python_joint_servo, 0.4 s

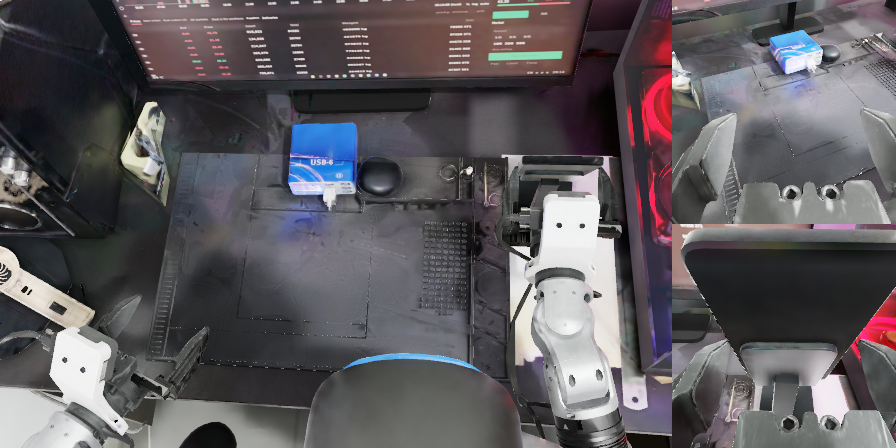R joints -1 -3 11 -29 3 32 -16, 347 -138 156, 99 -7 -9, -6 -100 7, 84. L joints 19 24 69 -36 -17 48 -84, 174 274 172, 88 -40 -28, -40 -92 6, 84. Camera 2 8 856, 38 12 -92, 5 -99 -11
right.servo_j([-0.020, -0.049, 0.196, -0.504, 0.054, 0.557, -0.287])
right.gripper.move(0.084)
left.servo_j([0.339, 0.411, 1.208, -0.622, -0.297, 0.838, -1.467])
left.gripper.move(0.084)

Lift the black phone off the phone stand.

right.servo_j([-0.068, -0.043, 0.169, -0.480, 0.078, 0.591, -0.276])
